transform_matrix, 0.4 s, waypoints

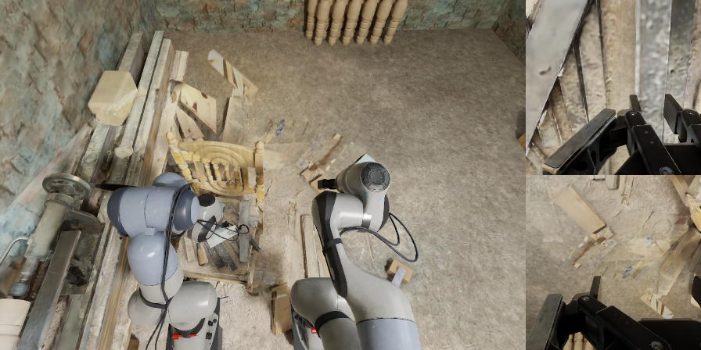R 350 -298 505, 48 -1 -88, 2 100 0, 88. L 344 174 71, -5 1 -100, -49 87 3, 29. Camera -175 -18 1357, 56 -2 -83, -4 -100 0
right matrix: -0.877 0.018 0.480 0.350 0.016 1.000 -0.008 -0.298 -0.481 0.001 -0.877 0.505; gripper: 0.088
left matrix: -0.869 -0.493 -0.053 0.344 -0.494 0.870 0.005 0.174 0.044 0.031 -0.999 0.071; gripper: 0.029

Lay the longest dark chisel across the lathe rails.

left matrix: -0.848 -0.530 -0.006 0.393 -0.530 0.848 0.001 0.296 0.005 0.004 -1.000 0.218; gripper: 0.000
